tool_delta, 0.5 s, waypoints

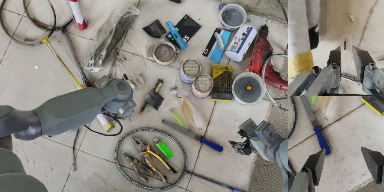R 300 1330 205, -31 90 31, 74 3 67, 56. L -75 1429 291, 1 100 0, 78 -1 62, 17. Camera 1452, 0 97 25, 100 0 0

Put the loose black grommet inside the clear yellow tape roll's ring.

R500500500500500500501 L499498513500500500499
